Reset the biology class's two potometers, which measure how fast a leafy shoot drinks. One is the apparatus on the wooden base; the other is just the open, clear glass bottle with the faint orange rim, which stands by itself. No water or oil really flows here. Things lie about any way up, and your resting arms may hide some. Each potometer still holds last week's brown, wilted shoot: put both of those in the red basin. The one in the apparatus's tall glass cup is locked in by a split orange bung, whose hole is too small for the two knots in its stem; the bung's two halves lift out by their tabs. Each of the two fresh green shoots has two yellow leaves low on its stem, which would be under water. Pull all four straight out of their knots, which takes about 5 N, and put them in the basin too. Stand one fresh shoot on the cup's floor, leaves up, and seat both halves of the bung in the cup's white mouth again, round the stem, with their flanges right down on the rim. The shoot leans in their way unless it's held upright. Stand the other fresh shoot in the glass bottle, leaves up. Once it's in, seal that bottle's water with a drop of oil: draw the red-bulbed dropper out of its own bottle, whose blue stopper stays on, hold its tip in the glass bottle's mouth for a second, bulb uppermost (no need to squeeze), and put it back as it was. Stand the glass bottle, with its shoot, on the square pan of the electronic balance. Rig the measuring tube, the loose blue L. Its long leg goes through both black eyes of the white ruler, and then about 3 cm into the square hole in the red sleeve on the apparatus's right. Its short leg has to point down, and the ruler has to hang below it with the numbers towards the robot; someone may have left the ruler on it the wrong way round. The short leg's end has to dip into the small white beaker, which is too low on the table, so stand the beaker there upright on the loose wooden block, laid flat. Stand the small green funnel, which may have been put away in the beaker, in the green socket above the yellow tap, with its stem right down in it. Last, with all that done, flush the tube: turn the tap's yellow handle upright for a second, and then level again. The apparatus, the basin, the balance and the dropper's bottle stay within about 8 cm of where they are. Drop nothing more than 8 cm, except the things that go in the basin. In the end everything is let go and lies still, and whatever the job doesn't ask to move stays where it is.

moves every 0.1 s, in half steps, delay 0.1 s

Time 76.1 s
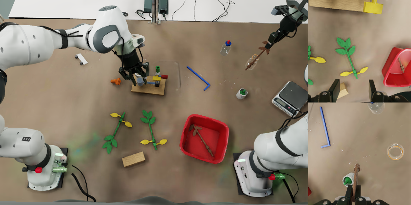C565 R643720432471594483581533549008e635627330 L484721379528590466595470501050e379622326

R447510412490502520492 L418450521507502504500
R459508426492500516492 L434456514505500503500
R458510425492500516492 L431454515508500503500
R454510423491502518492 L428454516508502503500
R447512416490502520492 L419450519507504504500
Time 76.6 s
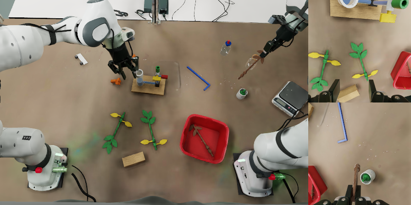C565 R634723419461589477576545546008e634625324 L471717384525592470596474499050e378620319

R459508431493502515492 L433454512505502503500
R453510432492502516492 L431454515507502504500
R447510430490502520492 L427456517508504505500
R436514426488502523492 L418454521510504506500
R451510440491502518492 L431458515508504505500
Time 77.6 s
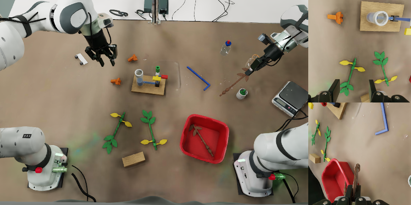C565 R614730397439572466562570537008e633623318 L446707396518596478598480493050e376618309

R447510435489500517492 L428456516508504505500
R441510426490502520492 L420452520508504505500
R452508438493502515492 L435458513507504504500
R453506432491502513492 L434456514507504504500
R452504426491502513492 L433454516507504504500
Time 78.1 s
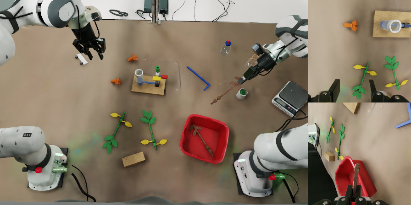C565 R605733388432562461553578532008e633623318 L435704401515597483598483491050e375618306

R448506419490502515492 L423450520507504507500
R458504432494500513492 L438454515507504504500
R458504428494500513492 L437450517505504503500
R459504424493502515492 L436448518507504504500
R454506413490502515492 L426444523507506504500
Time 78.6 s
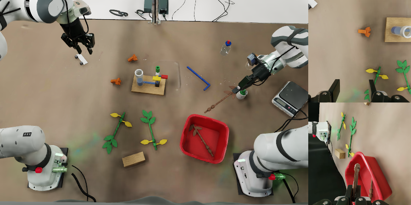C565 R596736375426552457545585527008e632622315 L421700407510599488599488489050e374618303

R463504429492502512492 L441450517505504503500
R465504425492500512492 L440448516505504503500
R465504421492500512492 L438448519504504505500
R462504411491500513492 L428446523506504506500
R468502427492502512492 L443450518505504503500
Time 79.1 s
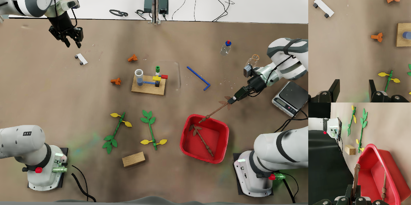C565 R590739361422542455536591521008e632622313 L409695413506600492599493486050e373618303

R469506426494502513492 L440450519505504503500
R470508421494502513492 L438450519505504503500
R466510412493502515492 L428446523507504504500
R473506431494502510492 L444452514505504503500
R478522438495500508492 L449454513
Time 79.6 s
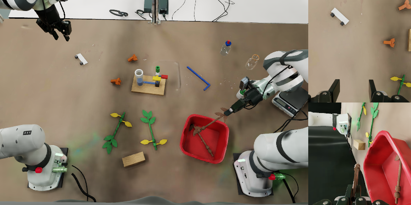C565 R584741347418532453528595516008e632622312 L396690419502600497599497484050e372618303

R480534449496500507492 L456456510503504502500
R483546453496500507492 L457458511
R484548461495500504492 L464462508502502501500
R490550475 L477468502
R495548490 L491472496
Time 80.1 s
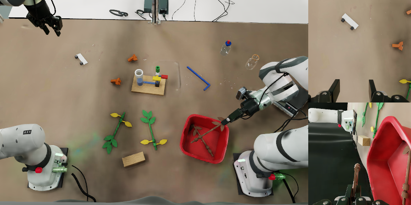C565 R581746337416526452522597514008e632622315 L388687423500600501598500483050e372618304

R498544496 L497476493
R497538501 L500476493
R498534503 L500476493
R498532506 L500476493
R500530507 L500478493
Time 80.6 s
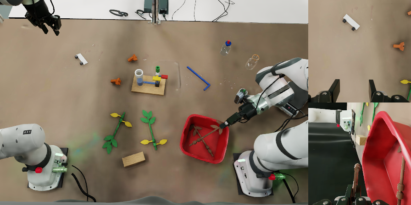C565 R581752335415525453521597513008e632624323 L387686423500600501598500483050e372618304

R500530507 L500478493
R498528506 L499480494
R498522506 L499484494
R498516506 L500486496
R500512507 L500486496
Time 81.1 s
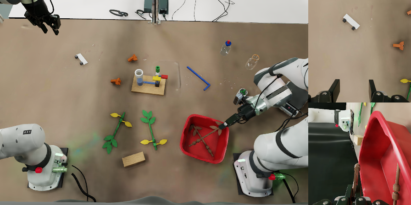C565 R581755336415525453521597513008e633626327 L387685423500600501598500482050e371618304

R500512507 L500486496
R500510504 L500486496
R500510504 L500486496
R500510504 L500488496
R500510504 L502492497
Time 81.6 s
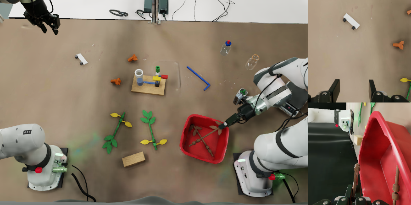C565 R581755336415525453521597513008e633626327 L386684422500600500598500482050e371618304

R500510504 L504496498
R500510504 L506500499
R500510504 L506500499
R500506504 L506500499
R501504503 L506500499
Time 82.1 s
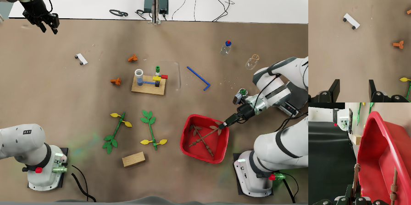C565 R580756336416526452522597513008e632626328 L386683422500600500598500482050e371618304

L506500499
L506500499
L506500499
L506500499
hold
hold
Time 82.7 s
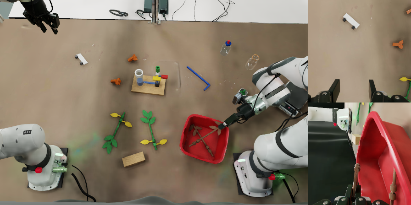C565 R580756336416526452522597513008e632626328 L387683422500600500598500482050e371618304

hold
hold
R500500500500502500540
R500500500500502500540
R500500500500502500539
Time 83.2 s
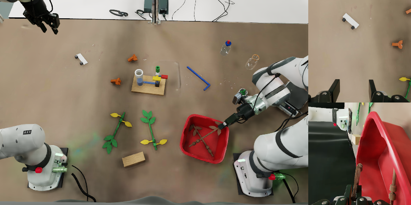C565 R580757336416526452522597513015e632626328 L387683422500600500598500482050e371618304

R501500498500500500530
R501500498500500500522
R501500498500500500513
hold
hold
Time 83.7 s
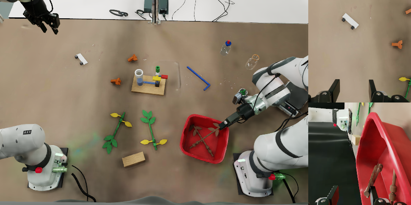C565 R580757336416526452522597513051e632626328 L387683422501600500598499482050e371618304

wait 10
R496474500504498500500
R490450501507496500500
R475448505521490501500
R461452508531484503500
R448462507541480503500
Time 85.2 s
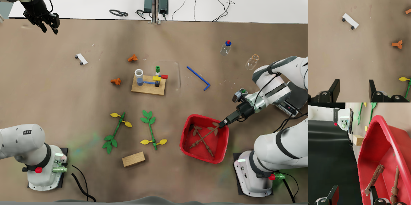C565 R579754338417528451521596518051e631625324 L387683422501600500598499482050e371618304

R438472508547476504500
R438482508552476505500
R440488509553474506500
R441490510553474506500
R443490511552474507500
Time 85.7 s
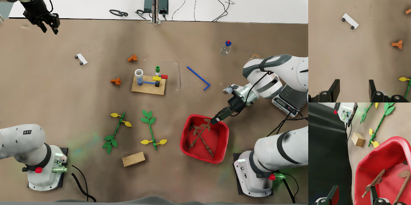C565 R568750340424539448513588546051e627622313 L387683422501600500598499482050e371618304

R444490514551472506500
R443488518551470506500
R442488520551468506500
R440488523550468508500
R438488522548466507500
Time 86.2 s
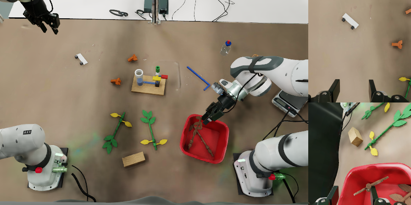C565 R559749342432551448501573569051e624621305 L387683422501600500598499482050e371618304

R440488523547466509500
R456488517533474507500
R460490517531476508500
R465492518529476507500
R465492518527476506500
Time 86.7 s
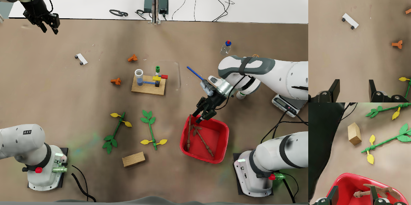C565 R549748344440562449484553583051e622620302 L387683422501600500598499482050e371618304

R472494513521482504500
R476494511519482503500
R482496510518482502500
R484498511518482502500
R482498513518482502500
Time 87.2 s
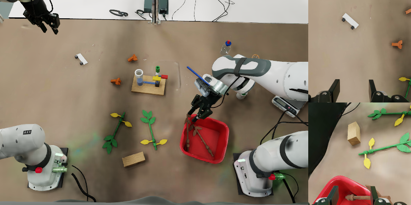C565 R544747345443565450475544586051e622620301 L387683422501600500598499482050e371618304

R482498513518482502500
R484498511516482501500
R489500510512486500500
R493500507509490501500
R497502508507492500500
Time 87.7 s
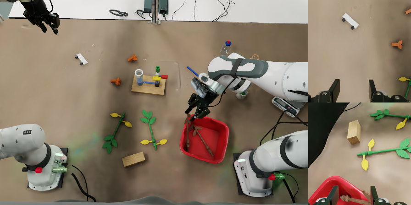C565 R541747346446569451468537587051e621620301 L387683422501600500598499482050e371618304

R499504509506492499500
R500502507506494499500
R497502508504494500500
R498502506504494500500
R498502506504494500500
R498502506504494500500
R498502506504494500500
R498502506504494500500
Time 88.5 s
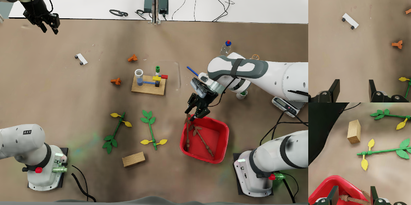C565 R541747346447569451467536587051e621620301 L387683422501600500598499482050e371618304

R498502506503496499500
R498502506
R501502506
R501502506
R502502504
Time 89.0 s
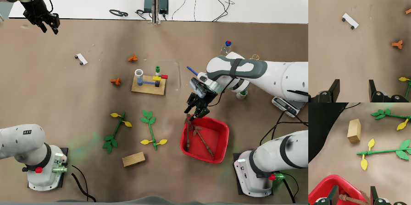C565 R541747347448570451465535587051e621620301 L387683422501600500598499482050e371618304

R502502504
R502502504
R502500504
R502500504
R502500504
R502500504
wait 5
